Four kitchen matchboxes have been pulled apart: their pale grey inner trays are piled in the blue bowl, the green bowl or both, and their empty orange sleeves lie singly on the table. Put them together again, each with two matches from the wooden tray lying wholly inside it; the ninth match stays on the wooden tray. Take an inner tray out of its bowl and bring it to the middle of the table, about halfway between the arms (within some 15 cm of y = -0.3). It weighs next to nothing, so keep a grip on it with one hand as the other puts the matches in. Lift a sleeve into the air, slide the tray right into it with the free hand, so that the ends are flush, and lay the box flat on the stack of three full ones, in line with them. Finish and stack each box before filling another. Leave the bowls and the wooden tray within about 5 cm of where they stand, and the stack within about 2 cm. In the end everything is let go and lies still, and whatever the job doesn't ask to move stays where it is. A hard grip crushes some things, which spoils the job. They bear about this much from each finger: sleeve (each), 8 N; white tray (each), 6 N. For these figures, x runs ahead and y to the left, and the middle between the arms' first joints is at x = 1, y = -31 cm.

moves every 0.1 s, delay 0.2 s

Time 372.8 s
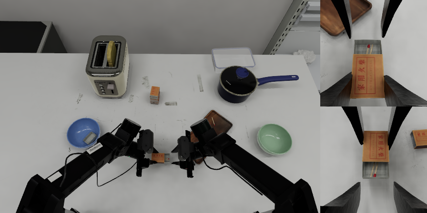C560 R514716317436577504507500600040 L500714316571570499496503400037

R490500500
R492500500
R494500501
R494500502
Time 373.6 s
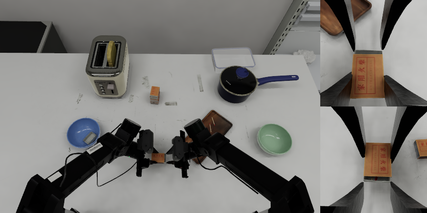C560 R509716316435576503505500600032 L500714316571570498496502400037

R497501501
R497501501
R497500502
R498500502
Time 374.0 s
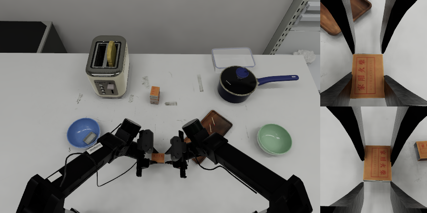C560 R508716316436576503506500600032 L500714316571570498496502400037

hold
hold
R512497503501502499500 L495494510500494499500
R526495506501504497500 L489488519500487499500
R544497517500508493500 L490486537500475500500
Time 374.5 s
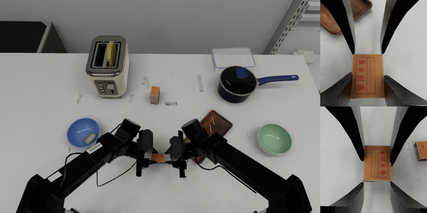C560 R508716317436577504506500600032 L499714316571570499496502400037

R554504525499510489500 L494487551501466501500
R559507532498512486479 L496487561501461501500
R558508533497512486479 L496486564501459500500
R558510533496512486488 L496486564501458500500
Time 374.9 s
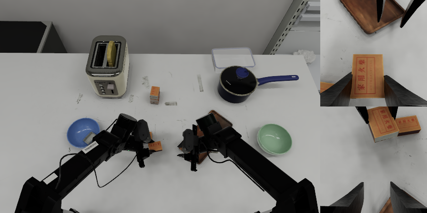C560 R523715325443581511517500598028 L497711329568570519526502403037

R558510533495512486500 L495487563501457500500
R553509530495511487500 L495487562501458500500
R548508526495509489500 L493487562501458500500
R537507518496507491500 L492487557501460500500
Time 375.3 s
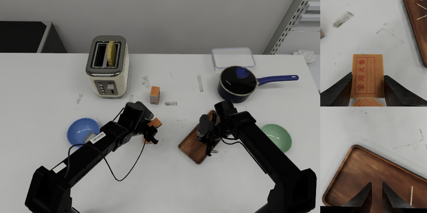C560 R544717339458590515534499594012 L497707351550571550569503427037

R529505513496505493500 L492489551500462501500
R515503505497502496500 L492493539500470501500
R508503500 L491495528500477502500
R503502496 L492498515500486502500
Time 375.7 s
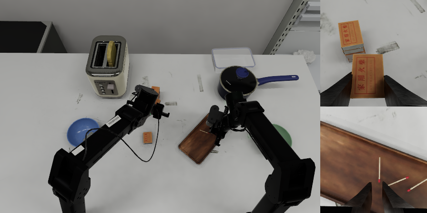C560 R556719347468594516542499591012 L497703372523570567593503465037

R502502497 L494498507501493502500
R502502497 L496499502501497501500
R502502497 L496498503502497501500
R502502498 L496498503502498502500
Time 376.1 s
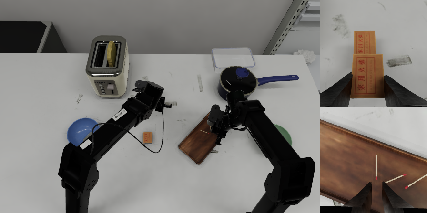C560 R557719347469594515542499591012 L496703376513571569597503478037

R502501499 L496498503502498502500
R501501499 L497498502
L499499502
hold
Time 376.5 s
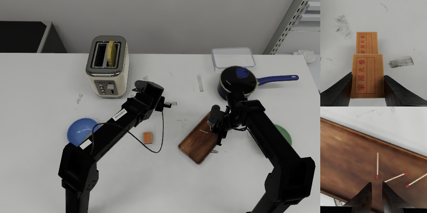C560 R557719347469594514542500591012 L496702377512571570598504479037

hold
hold
L502500511
L503501522
L504505529
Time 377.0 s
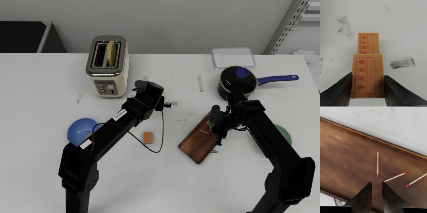C560 R557719347470594514542500591012 L496702378511570571598505480037

L503508531
L503512522
L502515511
L501512504
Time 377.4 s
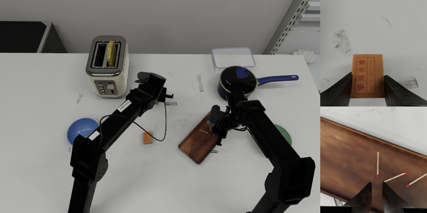C560 R557720347470594514542500591012 L498703389511569572598504481037

L501506502
L501503501
L501503501
L500503500
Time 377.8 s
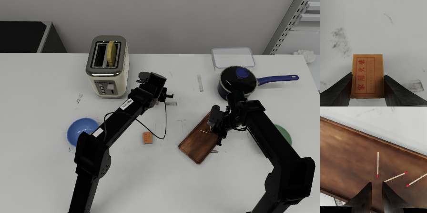C560 R557720346470594514542500591012 L498707391510570571598505481037

L500504499
L500504499499501500514
L500504499499501500514
L500504499498501500509
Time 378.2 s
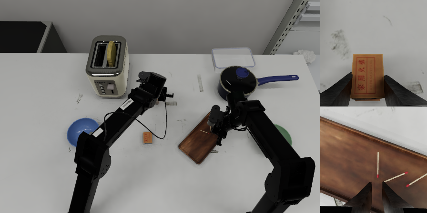C560 R557720346470594514542500591012 L498706391511569571598504481039

L500503499
L499503499
hold
hold
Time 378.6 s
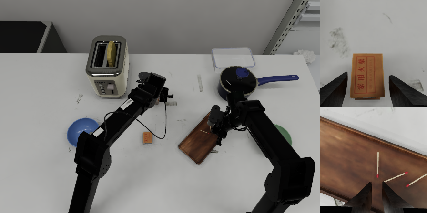C560 R557720347470594514542500591012 L498708391511570570598504480050

hold
L495492488499501500500
L489485477497502499500
L471486467493507498500
L456492463489510498500
L444502463485512499495
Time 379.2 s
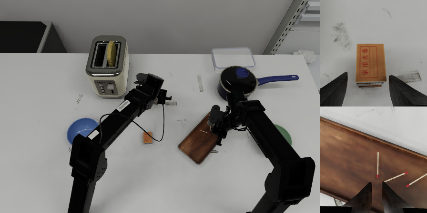C560 R557720347470594514542500591012 L495705385514572568597503477050

L443506463484514499500
L445509461484515498500
L445509461484516499500
L446509461484516500500
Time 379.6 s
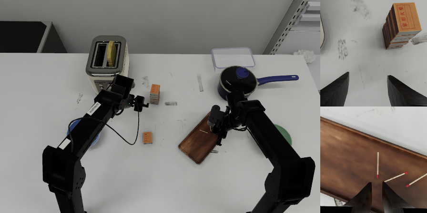C560 R557720347470594514542500591012 L474704373523582552594495466046

L445509460484516500500
L445509458484516500500
L445507458484516501500
L451506462485516501500
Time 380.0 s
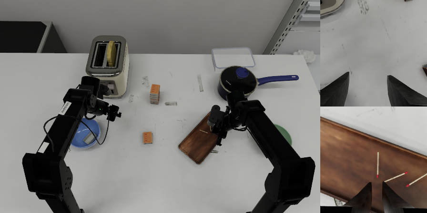C560 R557720347470594514542500591012 L451706360530590530587487453046

L455505465486515501500
L467503471489512500500
L475502477492509500500
L488500487495506500500
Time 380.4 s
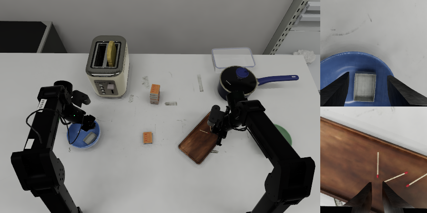C560 R557720347470594514542500591012 L431709348532594508579479443046

L497499493497503500500
L502499496
L502499496
L502499497
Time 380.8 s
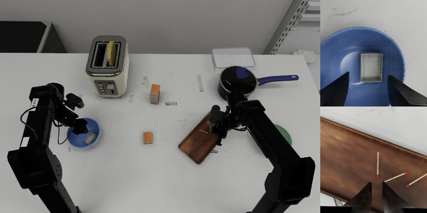C560 R557720347470594514542500591012 L426709344532595502576476439046

L502499497
L502499497
L501499498
hold
hold
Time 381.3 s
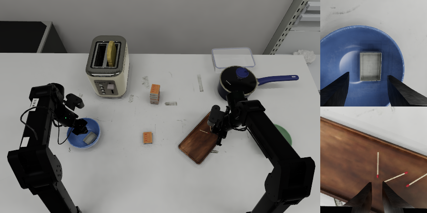C560 R557720347470594514542500591012 L426709344532595501576476439046

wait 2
L503509498
L505518496501500500500
L507527497503500501500
L507530499504499502500
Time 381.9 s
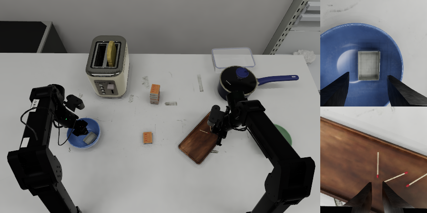C560 R557720347470594514542500591012 L427711342532595500575475439046

L505526501504499502500
L502520502503499501500
L500511503
L499504503
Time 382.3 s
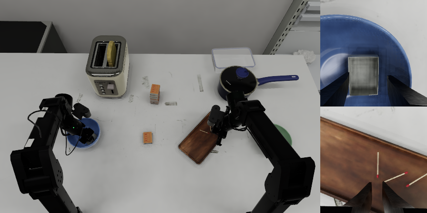C560 R557720347470594514542500591012 L430721340531595502575477438046

L499501503
hold
L500501502500499501485
L500501502500499501485
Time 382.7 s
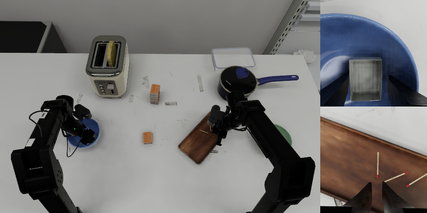C560 R557720347470594514542500591012 L430722340531595503575478438046

L499501501500499500491
hold
hold
hold
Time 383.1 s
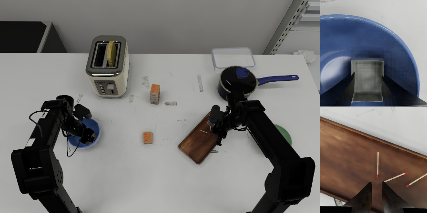C560 R557720347470594514542500591012 L430723341530595504576478439033

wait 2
L497484502
L493469503
L503452498501506501500
L516446490501513502500
L541461480501519504500
L556481473502522505500
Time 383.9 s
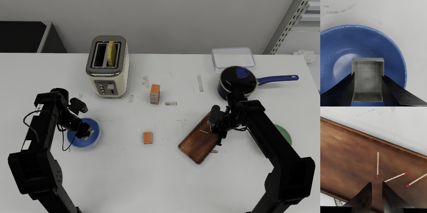C560 R557720347470594514542500591012 L430711342530595505574480436033

L564499471502523504500
L563506473503521504500
L562510477505520504500
L562512477506521504500
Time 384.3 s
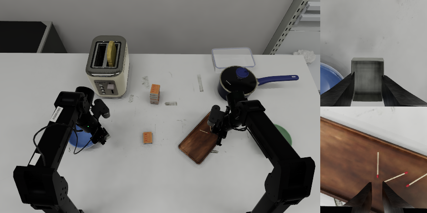C560 R557720347470594514542500591012 L448704334527596499556484419033

L561514478506521503500
L561514478506520503500
L562515478507520502500
L562516478507520502500
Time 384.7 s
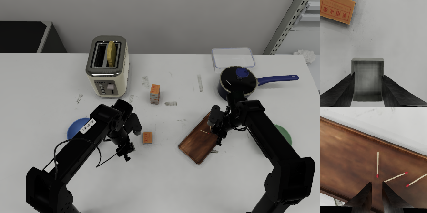C560 R557720347470594514542500591012 L475709323522598497528491404033

L556520481506519502500
L552522484506518501500
L534522492505511500500
L518523499504505499500
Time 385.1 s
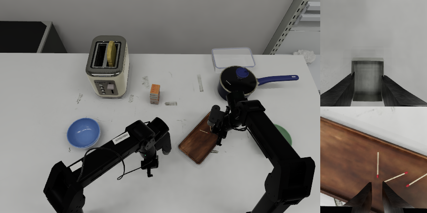C560 R557720347470594514542500591012 L497717314518598497500497400033

L505514503
L501506502
L500500502
hold
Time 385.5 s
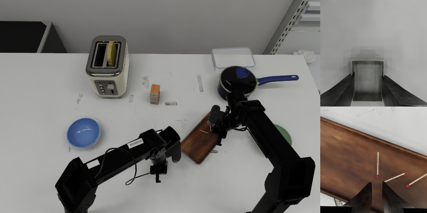C560 R557720347470594514542500591012 L504724312518598499493500400033

hold
hold
hold
hold
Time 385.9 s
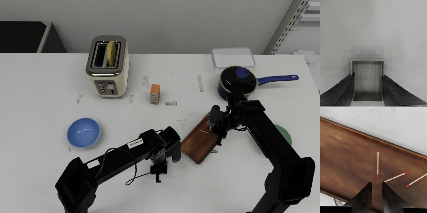C560 R557720347470594514542500591012 L504724312519598499493500400033

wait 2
R495505503 L500503500
R490509505 L499506500500499500500
R486514507 L499505500
R485517508 L500502500
